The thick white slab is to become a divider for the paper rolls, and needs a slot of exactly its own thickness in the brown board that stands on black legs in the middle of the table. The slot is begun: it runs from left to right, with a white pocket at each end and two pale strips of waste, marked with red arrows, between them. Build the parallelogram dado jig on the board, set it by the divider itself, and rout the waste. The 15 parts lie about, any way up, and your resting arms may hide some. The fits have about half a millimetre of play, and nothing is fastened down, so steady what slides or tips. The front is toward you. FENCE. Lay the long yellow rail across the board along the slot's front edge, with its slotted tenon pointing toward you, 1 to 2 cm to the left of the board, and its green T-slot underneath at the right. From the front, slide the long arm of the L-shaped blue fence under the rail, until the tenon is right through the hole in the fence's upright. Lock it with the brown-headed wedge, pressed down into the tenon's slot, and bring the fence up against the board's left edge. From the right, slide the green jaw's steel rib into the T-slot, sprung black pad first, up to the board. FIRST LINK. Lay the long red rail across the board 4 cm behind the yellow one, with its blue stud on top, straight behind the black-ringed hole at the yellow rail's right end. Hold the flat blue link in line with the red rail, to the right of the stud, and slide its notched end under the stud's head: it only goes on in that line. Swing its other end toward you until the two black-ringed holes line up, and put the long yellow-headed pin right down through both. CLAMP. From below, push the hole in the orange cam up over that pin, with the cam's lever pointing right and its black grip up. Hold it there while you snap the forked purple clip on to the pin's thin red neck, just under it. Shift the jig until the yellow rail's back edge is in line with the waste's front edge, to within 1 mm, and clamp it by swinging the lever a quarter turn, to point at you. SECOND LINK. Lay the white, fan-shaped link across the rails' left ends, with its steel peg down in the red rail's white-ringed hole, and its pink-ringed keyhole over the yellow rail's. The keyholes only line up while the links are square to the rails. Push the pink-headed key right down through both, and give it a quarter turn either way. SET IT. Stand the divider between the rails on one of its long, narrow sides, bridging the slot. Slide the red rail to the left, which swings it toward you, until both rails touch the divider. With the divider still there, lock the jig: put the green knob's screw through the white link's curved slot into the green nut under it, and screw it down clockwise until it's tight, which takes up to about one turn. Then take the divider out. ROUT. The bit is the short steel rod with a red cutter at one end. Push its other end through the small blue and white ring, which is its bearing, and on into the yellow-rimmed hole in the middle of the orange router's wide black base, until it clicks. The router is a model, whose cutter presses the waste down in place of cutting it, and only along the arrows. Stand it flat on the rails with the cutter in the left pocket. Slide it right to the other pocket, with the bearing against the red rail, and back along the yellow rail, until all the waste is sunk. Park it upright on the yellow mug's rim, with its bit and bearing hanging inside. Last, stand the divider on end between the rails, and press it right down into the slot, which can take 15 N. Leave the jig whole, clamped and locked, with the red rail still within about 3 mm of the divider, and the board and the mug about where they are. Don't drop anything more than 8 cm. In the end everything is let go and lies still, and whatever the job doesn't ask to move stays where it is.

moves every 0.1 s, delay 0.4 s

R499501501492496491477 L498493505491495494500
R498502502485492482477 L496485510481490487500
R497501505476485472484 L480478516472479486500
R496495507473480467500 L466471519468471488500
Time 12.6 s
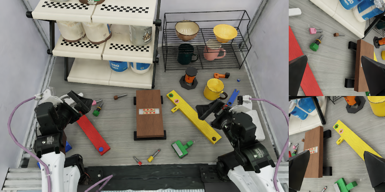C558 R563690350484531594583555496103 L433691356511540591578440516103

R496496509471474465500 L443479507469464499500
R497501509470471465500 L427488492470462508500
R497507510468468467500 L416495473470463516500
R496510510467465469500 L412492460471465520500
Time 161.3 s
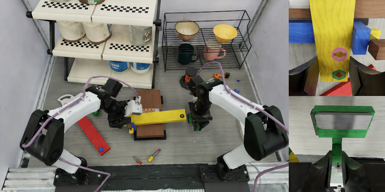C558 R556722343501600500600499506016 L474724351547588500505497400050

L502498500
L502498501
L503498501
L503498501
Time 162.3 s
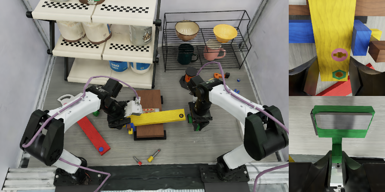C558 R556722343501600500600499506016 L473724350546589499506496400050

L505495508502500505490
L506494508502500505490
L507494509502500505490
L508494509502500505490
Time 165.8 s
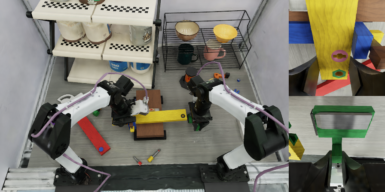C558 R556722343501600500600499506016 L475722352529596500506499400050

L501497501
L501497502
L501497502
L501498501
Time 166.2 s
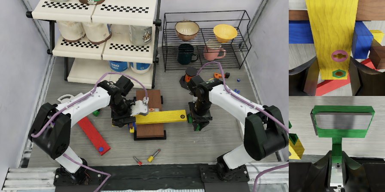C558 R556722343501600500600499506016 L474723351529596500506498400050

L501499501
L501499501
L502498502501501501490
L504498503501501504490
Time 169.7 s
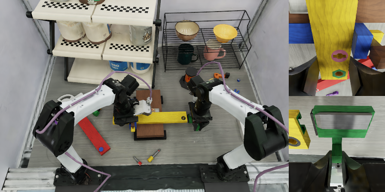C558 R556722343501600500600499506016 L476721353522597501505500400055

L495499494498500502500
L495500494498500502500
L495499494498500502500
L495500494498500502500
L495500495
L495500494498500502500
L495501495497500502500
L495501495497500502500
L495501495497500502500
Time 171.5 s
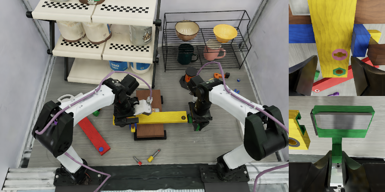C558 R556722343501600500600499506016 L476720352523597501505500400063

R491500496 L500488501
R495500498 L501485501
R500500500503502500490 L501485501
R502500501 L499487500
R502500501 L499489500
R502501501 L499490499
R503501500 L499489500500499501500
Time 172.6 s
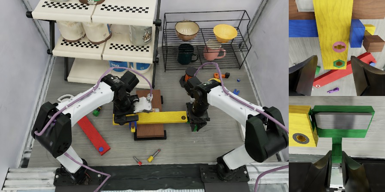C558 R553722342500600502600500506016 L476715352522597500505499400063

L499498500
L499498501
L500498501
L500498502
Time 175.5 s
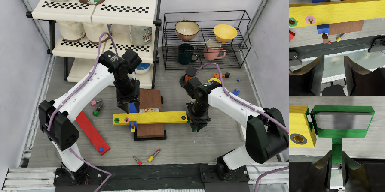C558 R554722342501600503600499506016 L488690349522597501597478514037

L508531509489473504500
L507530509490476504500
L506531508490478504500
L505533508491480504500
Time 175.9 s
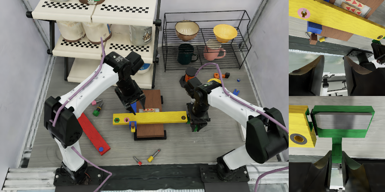C558 R554722342501600503600499506016 L492694351520598497583485553037

L504536506492483504500
L503537506493486504500
L502536505494491503500
L502535504495494503500
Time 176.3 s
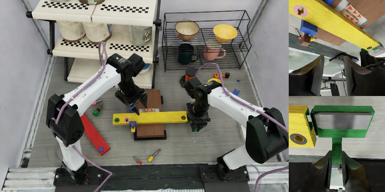C558 R554722342501600503600499506016 L494698353519598496570490571037

L501533503496497502500
L500532502496498502500
L499532501496499502500
L499532501496499502500
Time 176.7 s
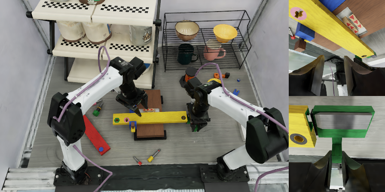C558 R554722342501600503600499506016 L495704354517598495561494579037

L499528500496499502500
L499524500496499502500
L498521500496500502500
L498520499496500502500
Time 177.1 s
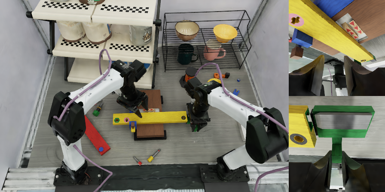C558 R554722342501600503600499506016 L495708355518598495560494580037

L497520499496500502500
L497520498495500503500
L497518498496500502500
L498511499497500501500
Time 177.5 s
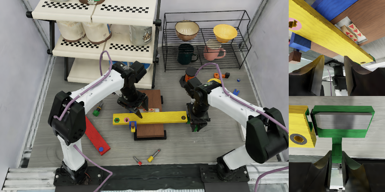C558 R554722342501600503600499506016 L496709355518598495559493580037

L499503500
L500498501
L501498501
L501498500
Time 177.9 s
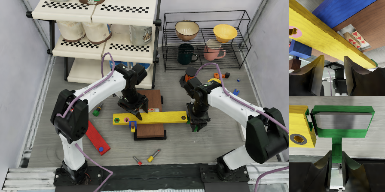C558 R554722342501600503600499506016 L495714354515598492559497580037

L500498500
L500498501
hold
hold
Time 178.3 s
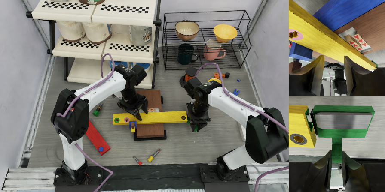C558 R554722342501600503600499506016 L495715354516598491559498581037

L500498501
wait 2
L500502499
L500506499499500501500
L498509499
L497511499499500503500
L495513498499500504500
L496516499499500504500
L496517499500500504500
L497517499500500504500
L496515499500500504500
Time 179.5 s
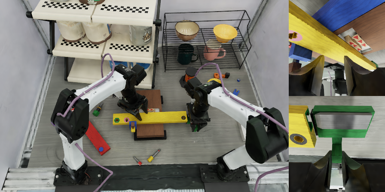C558 R554722342501600503600499506016 L495715355516598491559498581037

L497512498500500503500
L497511498500500503500
L497511498500500503500
L497511498500500503500
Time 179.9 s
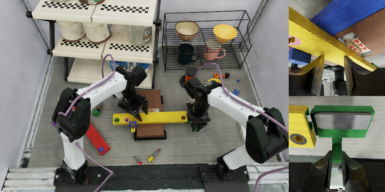C558 R554722342501600503600499506016 L495717355515598490559499581037

L497511498500500503500
L497511498500500503500
L497511499500500503500
L496511499500500503500
L496511499500500503500
L496511499500500503500
L497511498500500503500
L497511498500500503500
R497500501 L497511498500500503500
R495499501 L496511499500500503500
R495498501 L496511499500500503500
R495495501 L496511499500500503500
R495494502 L497511498500500503500
R496495503 L497511498500500503500
R495495504 L497511498500500503500
R495495505 L496511499500500503500
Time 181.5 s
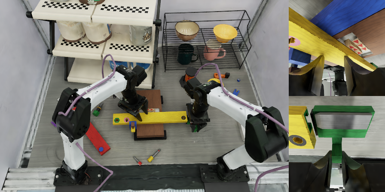C558 R554722342501600502600498505016 L495717355515598490559499581037

R495495504 L496511499500500503500
R495495505 L496511499500500503500
R496495505 L497511498500500503500
R498497504 L497511498500500503500
R499498502 L497511499500500503500
L496511499500500503500
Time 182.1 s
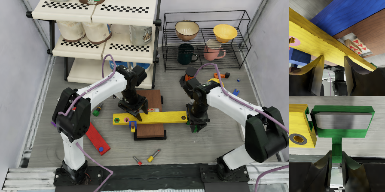C558 R553722341502600501600498506016 L495717355515598490559499581037

L496511499500500503500
L496511499500500503500
L497511498500500503500
R498500500 L497511498500500503500
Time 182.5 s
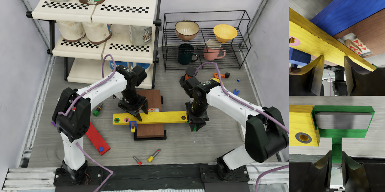C558 R553721342501600502600499506016 L495717355515598490559499581037

R496500500 L497511498500500503500
R494500500 L496511499500500503500
R492499500 L496511499500500503500
R491500501500500499490 L496511499500500503500
R490500500 L497511498500500503500
R491500500 L497511498500500503500
R494500500 L497511499500500503500
R497500500 L496511499500500503500
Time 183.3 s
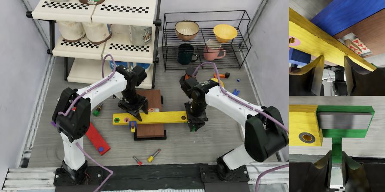C558 R551721342502600503600498506016 L495717355515598490559499581037

L496511499500500503500
L496511499500500503500
L497511498500500503500
L497511498500500503500
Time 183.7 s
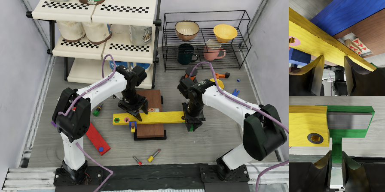C558 R549721342502600503600498506016 L495717355515598490559499581037

L497511499500500503500
L496511499500500503500
L496511499500500503500
L497511499500500503500
L497511498500500503500
L497511498500500503500
L496511499500500503500
R495500500 L496511499500500503500
R490501500 L496511499500500503500
R484501500 L497511498500500503500
R480501499 L497511498500500503500
R478501499 L497511498500500503500
R476501499 L496511499500500503500
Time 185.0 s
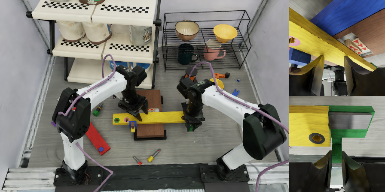C558 R548721342502600502600498506016 L495717355515598490559499580037

R475501500 L496511499500500504500
R473501500 L496511499500500504500
R470501500 L496511499500500504500
R466502501501500504490 L496511500500499504500
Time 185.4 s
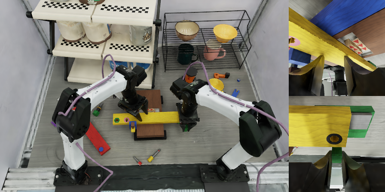C558 R542721342503600503600497506016 L495717355516598490559499580037

R467501504502499506490 L496511500500499503500
R465502506503498508490 L497511500500499503500
R464503507504497510490 L498511500500499503500
R464503508505496510490 L498511500500500503500
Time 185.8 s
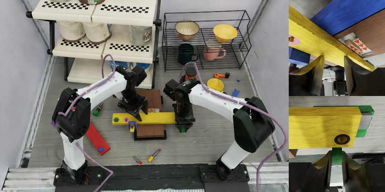C558 R540721340510600500599490504017 L495717355515598490560499580037

R463504509505496511490 L499511500
R462503510505495511490 L499511500
R461504510505495512490 L499511500
R460504511505494513490 L500511500
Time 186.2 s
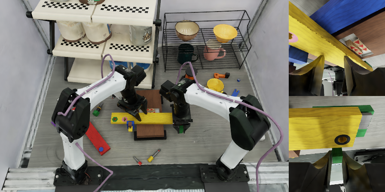C558 R538720339513599498599487501017 L494717355515598490559499581036

R459504511505494513490 L500512500
R462504511505494513490 L500512499
R463504511505494514490 L501511499
R463504512506494514490 L501511499
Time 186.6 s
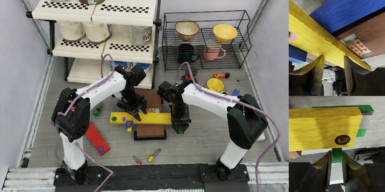C558 R537720339515599498599485500018 L494717355515598490559499581036

R464504512506494514490 L501511499
R464504512506494514490 L501511499
R464504512506494514490 L501511499
R464504512506493514490 L501511499
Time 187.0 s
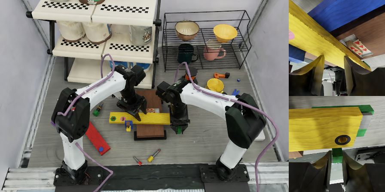C558 R536720339516599497599484500018 L494717355515598490559499581036

R465504512506493514490 L501511499
R465504513506493514490 L501511499
R465504512506493514490 L501511499
R465504512506493514490 L501511499
R465503512506493514490 L501512499
R465503512506493514490 L501511499
R465504512506493514490 L501511499
R465503512506493514490 L501511499
R500500500500500500490 L501511499
L501511499
L501511499
L501511499
R499500501500500501535 L501509499
R499500501500500501535 L501506499
R500495502503501505532 L501500499
R502491503505501509500 L501494498
R505493501505501509500 L501491498
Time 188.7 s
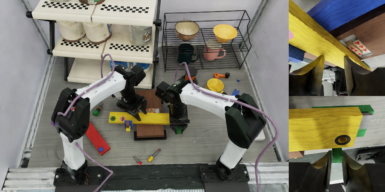C558 R536720339516599497599484500019 L494717355515598490559499581036

R508497499503501507500 L501488499
R511505498500501504500 L501486498
R511510498498501502500 L501484497
R511510498 L500486496
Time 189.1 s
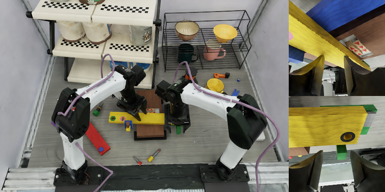C558 R533719339510600500600490499052 L494717355514598490559499581036

R510507498 L500488496
R509505498 L500491496
R509504497 L501492496
R510504497 L501492496
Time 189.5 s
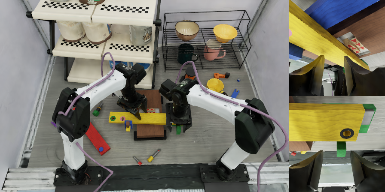C558 R534718340504600502600496498052 L494715356514599491559499581036

R510504497 L501492496
R509503497 L501493497
R506501499 L500496498
R502500499 L499497499
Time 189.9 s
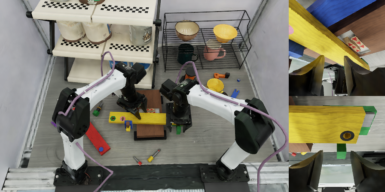C558 R534718340503600502600497499052 L494714356514599491559500581036

R501500500
hold
hold
hold
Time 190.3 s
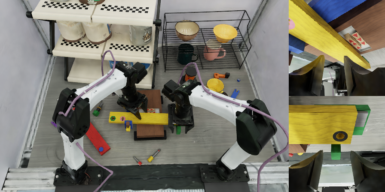C558 R536719339504600501600496498052 L494713355513599490560500580036

L498478498504508496540
L495456496508516492540
L488444493511531488533
L480440490514542486507
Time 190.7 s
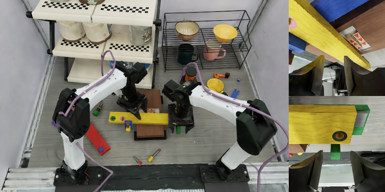C558 R536719339504600501600496498052 L494713355512599490559501581036

L473446486515551486500
L468454486514554488500
L468462486515556489500
L469465487517558488500
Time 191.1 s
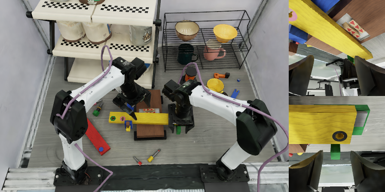C558 R536719339504600501600496498052 L494703355516598495570492571079

L469472488519559488500
L470476490521559488500
L472484495522559489500
L474491498523559489500
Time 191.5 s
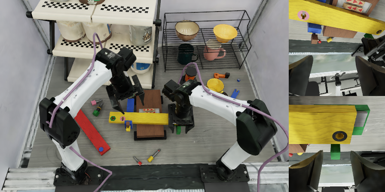C558 R536719339504600501600496498052 L485690352524597498593477530080

L476502501523558490500
L478510503523558491500
L481520506524558492500
L486524512526559490500
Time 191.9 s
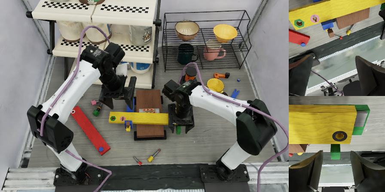C558 R536719339504600501600496498052 L476683350532595500592469476080

L489528516528559490500
L492529519528558489500
L500538520527553489500
L506546520524547489500
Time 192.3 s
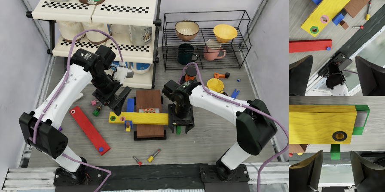C558 R536719339504600501600496498052 L468686348536593498566473429080

L513547516518533490500
L518542515514521490500
L518525515511512490500
L516512513509507491500
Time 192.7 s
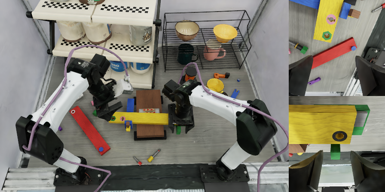C558 R536719339504600501600496498052 L463697350539592496522487403080

L514502510507505492500
L512501505504504493500
L510501502502504493500
L510502500502504494500
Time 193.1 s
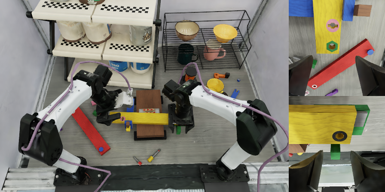C558 R536719339504600501600496498052 L464709352540592496503495400080

L508502500501503495500
L505501499501502496500
L503499500
L501499500
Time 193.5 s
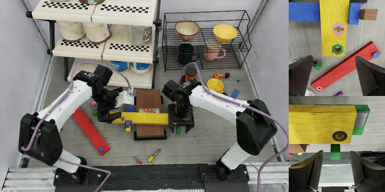C558 R536719339504600501600496498052 L465709354543591499500498400080

hold
hold
hold
hold
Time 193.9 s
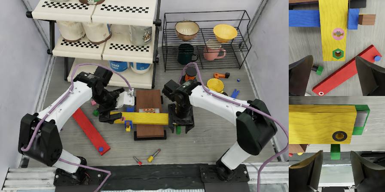C558 R536719339504600501600496498052 L467710354546589499498500400080

hold
L504509499499499500500
L508516499
L509517500498498499500
L511516502
L511515504
L511516503
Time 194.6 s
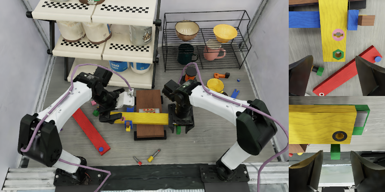C558 R536719339504600501600496498052 L467711354547588499497500400080

L510516502
L507512503
L507511503
L506512502
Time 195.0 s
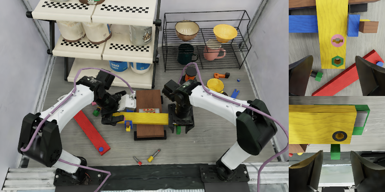C558 R536719339504600501600496498052 L469714353548588499498500400080

L507514500
L507515500
L505511501
L504508502
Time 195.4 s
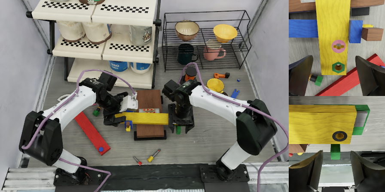C558 R536719339504600501600496498052 L471717354548588500498501400080

L502506502
L502506501
L501506500
L501507500
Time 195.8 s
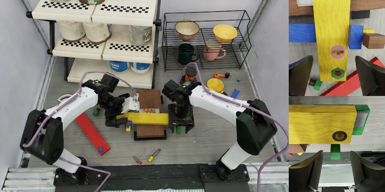C558 R536719339504600501600496498052 L472719353548588499498500400080

L501506500
L501504500
hold
hold
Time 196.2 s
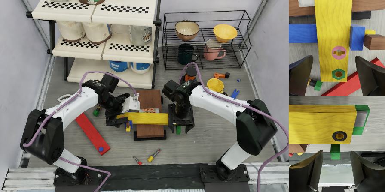C558 R536719339504600501600496498052 L473719354548587499498500400080

hold
L499500501501500501460
L499500501501500501460
L499500501501500501460
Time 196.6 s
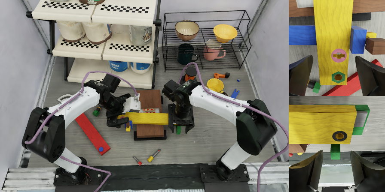C558 R536719339504600501600496498052 L473721354548588498499498400080

L498500500500500500460
L498500500500500500460
L499500500500500500460
hold
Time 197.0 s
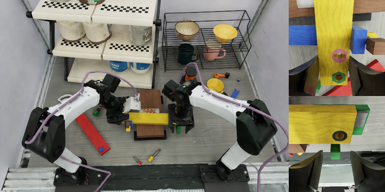C558 R536719339504600501600496498052 L473721354548588498499498400050

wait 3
R500501502499499500500 L501500499
R500501503499498501500 L503500498500498500490
R500501505500497501500 L506500498
R500502506500495501500 L507500497500496500490
R499502507500494501500 L509500497500495500490
R499502508500494501500 L511500497500495500490
